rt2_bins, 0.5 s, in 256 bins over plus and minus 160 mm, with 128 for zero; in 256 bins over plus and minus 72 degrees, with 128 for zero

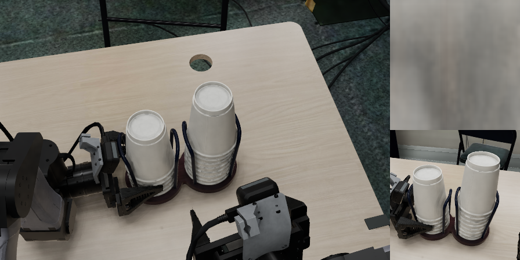R 156 -13 255, 95 16 -28, 17 -99 1, 94. L 352 74 49, 4 -100 1, -100 -4 -1, 94. Camera -94 82 819, 55 -11 -83, -19 -98 0

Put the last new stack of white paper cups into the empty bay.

0 128 128 128 128 128 128 0 124 181 168 133 129 160 1
